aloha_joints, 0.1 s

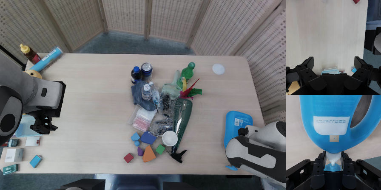R joints -29 1 -14 -165 -21 153 -55, 209 -460 43, -24 1 -97, -22 -97 5, 30. L joints 0 -40 1 -155 0 113 45, 326 254 300, -2 -2 -100, -100 -2 2, 85. Camera 192 -26 854, 36 -1 -93, 3 -100 2
[0.003, -0.693, 0.016, -2.698, -0.008, 1.979, 0.786, 1.00, -0.499, 0.011, -0.242, -2.880, -0.359, 2.677, -0.960, 0.35]

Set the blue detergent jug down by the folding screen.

[0.003, -0.693, 0.016, -2.698, -0.008, 1.979, 0.786, 1.00, -0.505, 0.038, -0.247, -2.873, -0.355, 2.714, -0.989, 0.54]
